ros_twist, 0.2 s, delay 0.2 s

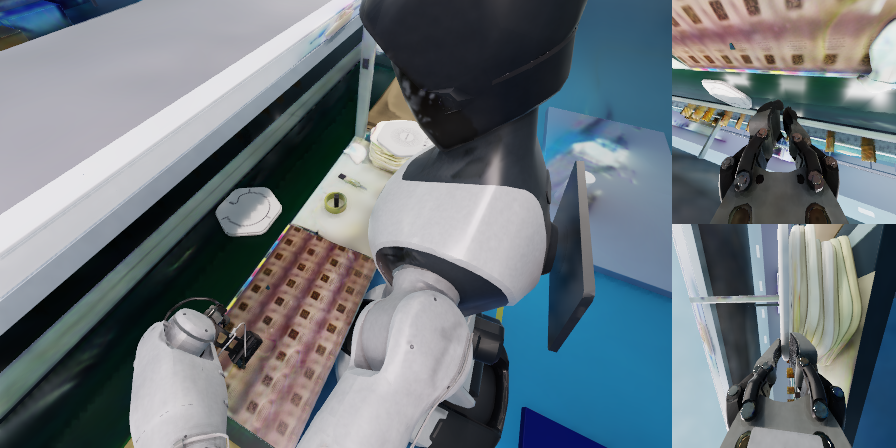R 113 -624 95, 90 -44 -1, 0 1 -100, 11. L 409 318 152, 34 -30 -89, 17 95 -26, 0. Camera 48 363 845, 26 -52 -81, -89 -45 0

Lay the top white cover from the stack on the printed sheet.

right_twist: {linear: {x: 0.000, y: -0.001, z: 0.055}, angular: {x: 0.00, y: 0.00, z: 0.00}}
right_gripper: {position: 0.000}
left_twist: {linear: {x: 0.000, y: 0.000, z: 0.000}, angular: {x: 0.00, y: 0.00, z: 0.00}}
left_gripper: {position: 0.000}
